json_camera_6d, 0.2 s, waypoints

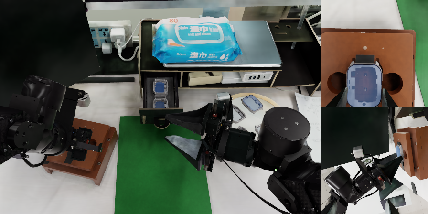R 19 41 502, -93 -22 29, 2 77 64, 48. L -187 78 594, 9 20 98, 97 21 -14, 36. Camera 604, 0 -60 -80
{"right": {"position": [0.019, 0.041, 0.502], "rotation": [0.369, -0.601, 0.709, 0.017, 0.767, 0.641], "gripper": 0.048}, "left": {"position": [-0.187, 0.078, 0.594], "rotation": [0.229, -0.958, 0.174, 0.969, 0.207, -0.136], "gripper": 0.036}}

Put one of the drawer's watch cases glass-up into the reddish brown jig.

{"right": {"position": [0.019, 0.041, 0.502], "rotation": [0.369, -0.601, 0.709, 0.016, 0.767, 0.641], "gripper": 0.048}, "left": {"position": [-0.186, 0.079, 0.597], "rotation": [0.225, -0.960, 0.168, 0.970, 0.204, -0.134], "gripper": 0.025}}
